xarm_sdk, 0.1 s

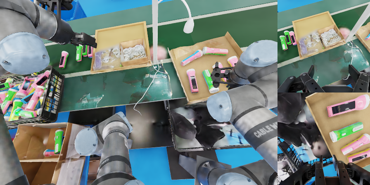R 419 -297 166, 16 -23 -96, 99 6 15, 30. L 377 362 411, 47 -2 -88, -1 -100 1, 88. Camera 75 -4 751, 36 23 -90, 27 -95 -14
right.set_servo_cartesian([418.9, -297.4, 166.1, 171.4, 13.6, 91.4])
right.set_gripper_position(286)
left.set_servo_cartesian([376.8, 362.2, 411.0, 179.1, -28.1, 0.1])
left.set_gripper_position(849)

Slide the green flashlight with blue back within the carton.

right.set_servo_cartesian([428.1, -284.1, 107.0, 179.5, 21.7, 114.4])
right.set_gripper_position(293)
